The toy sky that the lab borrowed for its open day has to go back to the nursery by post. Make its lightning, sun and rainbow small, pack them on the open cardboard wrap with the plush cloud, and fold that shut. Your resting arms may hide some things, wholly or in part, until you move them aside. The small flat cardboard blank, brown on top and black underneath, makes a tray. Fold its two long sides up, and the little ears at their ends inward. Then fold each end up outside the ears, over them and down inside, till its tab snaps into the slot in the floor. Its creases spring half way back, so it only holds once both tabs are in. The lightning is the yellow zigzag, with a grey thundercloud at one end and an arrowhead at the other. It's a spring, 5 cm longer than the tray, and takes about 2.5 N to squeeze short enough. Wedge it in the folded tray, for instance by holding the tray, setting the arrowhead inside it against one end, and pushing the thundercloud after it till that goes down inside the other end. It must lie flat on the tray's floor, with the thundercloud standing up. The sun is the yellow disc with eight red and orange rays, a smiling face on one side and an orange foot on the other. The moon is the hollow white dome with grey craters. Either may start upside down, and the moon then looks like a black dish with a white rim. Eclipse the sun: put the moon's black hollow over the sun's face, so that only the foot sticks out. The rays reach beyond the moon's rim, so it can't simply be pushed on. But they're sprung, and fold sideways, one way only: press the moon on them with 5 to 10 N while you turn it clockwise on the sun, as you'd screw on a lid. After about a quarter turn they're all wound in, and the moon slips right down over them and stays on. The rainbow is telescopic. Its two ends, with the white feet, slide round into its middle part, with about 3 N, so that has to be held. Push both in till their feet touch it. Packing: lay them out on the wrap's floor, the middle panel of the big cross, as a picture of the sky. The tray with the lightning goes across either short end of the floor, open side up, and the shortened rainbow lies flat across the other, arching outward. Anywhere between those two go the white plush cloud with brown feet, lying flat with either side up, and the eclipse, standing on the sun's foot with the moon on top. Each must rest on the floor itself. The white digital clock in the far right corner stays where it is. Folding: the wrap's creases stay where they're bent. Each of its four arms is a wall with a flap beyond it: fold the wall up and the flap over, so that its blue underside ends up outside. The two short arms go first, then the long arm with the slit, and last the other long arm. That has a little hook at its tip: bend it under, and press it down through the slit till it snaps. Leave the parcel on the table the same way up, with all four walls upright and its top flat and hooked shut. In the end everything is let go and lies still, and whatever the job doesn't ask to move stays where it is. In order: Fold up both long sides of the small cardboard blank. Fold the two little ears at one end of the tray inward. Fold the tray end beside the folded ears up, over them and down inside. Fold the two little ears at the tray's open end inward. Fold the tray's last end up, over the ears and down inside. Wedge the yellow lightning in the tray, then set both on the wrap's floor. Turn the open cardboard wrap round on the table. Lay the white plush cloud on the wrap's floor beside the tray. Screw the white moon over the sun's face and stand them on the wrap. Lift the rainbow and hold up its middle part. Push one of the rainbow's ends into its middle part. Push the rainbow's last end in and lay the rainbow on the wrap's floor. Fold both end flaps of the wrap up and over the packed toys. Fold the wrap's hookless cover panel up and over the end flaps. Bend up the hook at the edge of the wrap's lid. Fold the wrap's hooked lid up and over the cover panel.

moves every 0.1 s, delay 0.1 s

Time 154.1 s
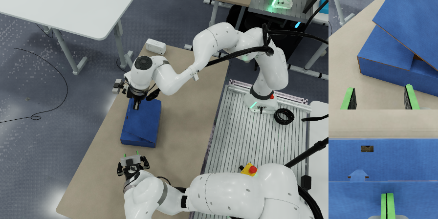C559 R464760406479598502512501599000e587695453 L466754339478545586597501525063e577661273

R490512501500500498500 L501493495500501500526
R492512501 L500500500500501500517
R491516501501499498500 L500500501500501500508
R493513501 L499499501
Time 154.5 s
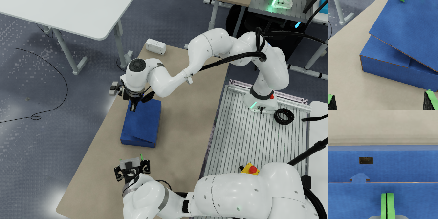C559 R461765407481598502512501599000e584701451 L466753337479545587597500524090e580661273

R495508500 L499499501
R496507500 L499498501
R496509501500500499500 L499498501
R496510501
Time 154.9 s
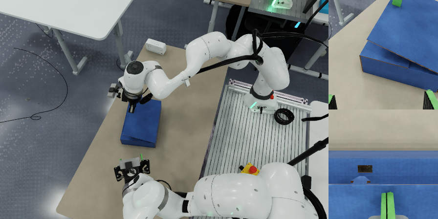C559 R459768407482598502512501599000e582705450 L466753337479545587597500524090e579661273

R496509500
R497509500
R497506500
R498504500e498506493
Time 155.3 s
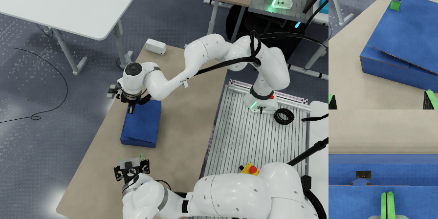C559 R458770407483598501512501599000e581707449 L466752337479545587597500523090e579661273

R498502500e499505493
R500502499
R500502499
Re499504497
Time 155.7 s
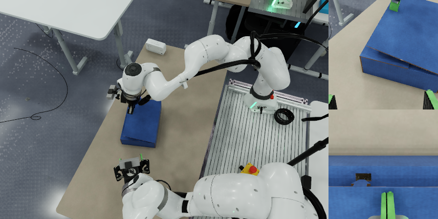C559 R458770407482598502512500599000e581707448 L466752337479545587597500523090e579661273

hold
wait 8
R499504500500500499500
R499507500
R499508500
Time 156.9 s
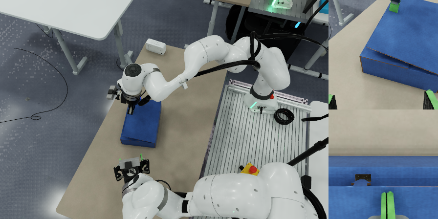C559 R458772407483599502512500599000e580708448 L466752337479545587597500523090e579661273

R499506500
R499504500
R499505500
R499505500
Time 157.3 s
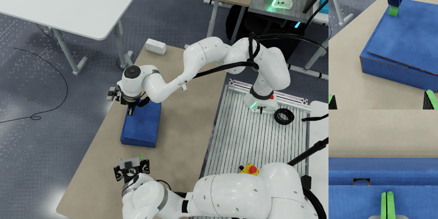C559 R458775407483599502511500599000e580710448 L466752337479545587597500523090e579661273

R499504500
R500505501
R499506500
R499506500
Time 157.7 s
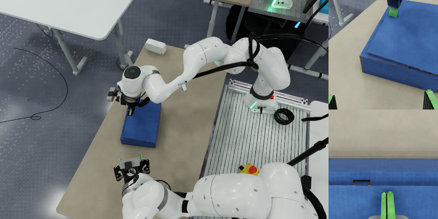C559 R458776407483599502511500599000e580710448 L466752337479545587597500523090e579661273

R499504501
R500504501
R500505500
R500506501
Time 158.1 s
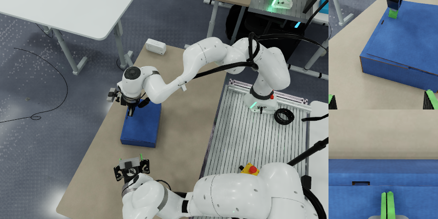C559 R458776407483599502511500599000e580710448 L466752337479545587597500523090e579661273

R499507501
R499508501
R500509500
R500510500
R500512500
R500513500
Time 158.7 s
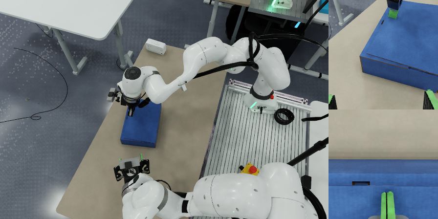C559 R458776407483599502511500599000e580710448 L466752337479545587597500523090e579661273

R500500500
hold
hold
hold
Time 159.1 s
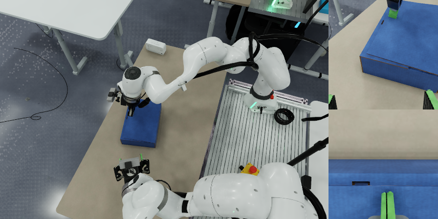C559 R458776407483599502511500599000e580709448 L466752337479545587597500523090e579661273

hold
R502491500
R504482500
R508474502500500500514
R511472504
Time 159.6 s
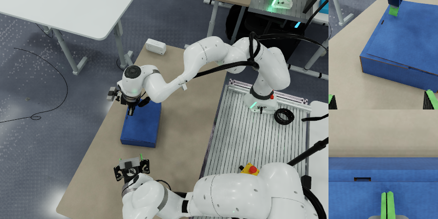C559 R459770407483599502511500599002e581706449 L466752337479545587597500523090e579661273

R517476508500500500530
R522476510500500500521
R526476511500500500540
R526475512499500500540
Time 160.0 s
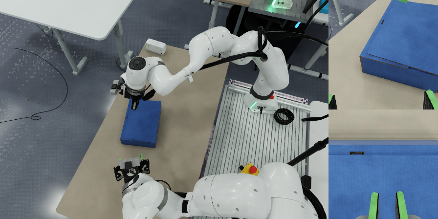C559 R466760411483599502511500599029e588695454 L466752337479545587597500523090e579661273

R526477511499500500540
R526478512500500500540
R516486507500500500540
R505496501500500501534
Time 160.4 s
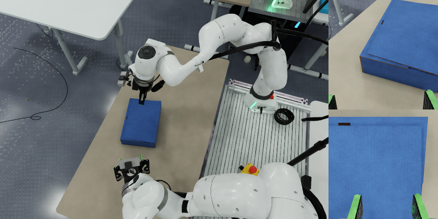C559 R476751415483599502512500599063e595685458 L466752337479545587597500523090e579661273

R499503499499500501525
R500501500500500500516
R501496501500500500508
R501496500
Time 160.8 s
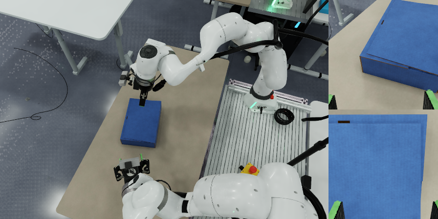C559 R475753415483599502512500599089e596684458 L466752337479545587597500523090e579661273

R501498500
hold
hold
hold
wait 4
